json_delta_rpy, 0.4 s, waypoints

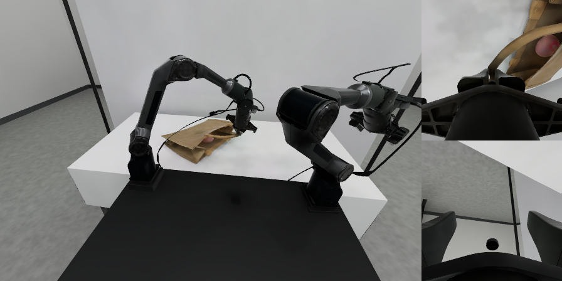R 132 -477 269, 45 -56 -70, 80 59 4, 87. L 288 -31 150, 47 4 -88, 34 91 23, 10. Camera -482 -23 577, 84 14 -53, 17 -99 0

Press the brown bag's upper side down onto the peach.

{"right": {"position": {"x": -2.0, "y": 0.5, "z": -2.0}, "rotation": {"roll": 0.5, "pitch": 1.0, "yaw": 0.3}, "grip": 0.88}, "left": {"position": {"x": -57.8, "y": -74.8, "z": 3.7}, "rotation": {"roll": -0.9, "pitch": -0.2, "yaw": -20.5}, "grip": 0.00}}
